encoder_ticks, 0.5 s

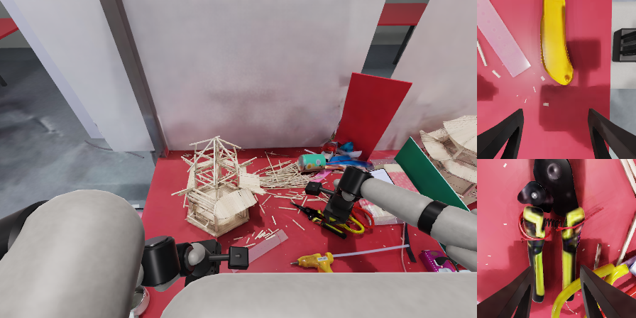R joints -18 39 -42 -91 -14 58 -48, 457 -245 40, 1 1 -100, 83 -56 0, 41. L joints 9 75 -45 -146 -24 43 -43, 261 116 100, 0 -31 -95, -100 0 -1, 57. Torso joints 701. Base. Camera 63 62 720, 70 0 -72, 0 -100 0
1838,2493,1571,1013,1888,2712,1504,41,2147,2896,1534,383,1773,2541,1556,57,701,0,0,2048

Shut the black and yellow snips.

1845,2482,1573,1031,1886,2709,1504,0,2147,2896,1534,383,1773,2541,1556,58,701,0,0,2048
